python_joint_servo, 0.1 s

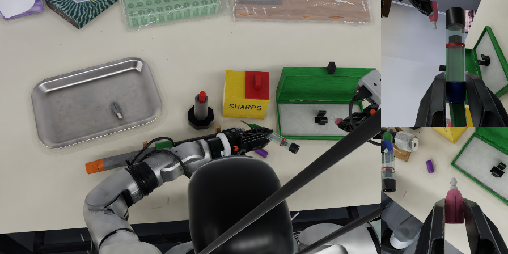R joints -46 -102 28 8 68 56 61, 268 -274 190, 42 46 -78, 51 -83 -23, 16. L joints -61 31 -66 6 20 -18 0, 278 -128 147, 20 -98 -4, -22 0 -98, 18. Camera -104 74 908, 48 -5 -87, -11 -99 0
right.servo_j([-0.808, -1.789, 0.496, 0.146, 1.191, 0.978, 1.066])
right.gripper.move(0.016)
left.servo_j([-1.065, 0.547, -1.144, 0.105, 0.351, -0.320, -0.006])
left.gripper.move(0.018)

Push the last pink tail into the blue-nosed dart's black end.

right.servo_j([-0.761, -1.858, 0.500, 0.075, 1.301, 0.932, 1.085])
right.gripper.move(0.000)
left.servo_j([-1.116, 0.508, -1.125, 0.189, 0.273, -0.358, -0.049])
left.gripper.move(0.000)
